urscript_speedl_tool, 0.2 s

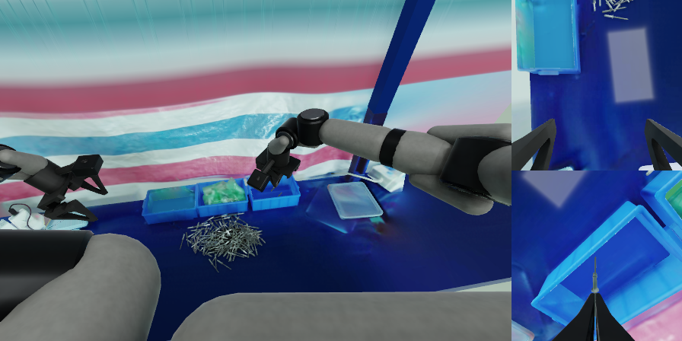R 58 536 475, 1 100 0, -82 1 58, 1. L -365 468 352, 46 88 5, 12 0 -99, 73. Base. Camera 618, 0 71 70, 100 0 0

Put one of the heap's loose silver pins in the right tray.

speedl(in_tool([-0.111, 0.014, 0.084, 0.03, -0.04, 0.14]), a=5) # right
rq_move(255) # right
speedl(in_tool([0.000, 0.000, 0.000, 0.00, 0.00, 0.00]), a=5) # left
rq_move(46) # left
set_base([0.000, 0.000, 0.00])
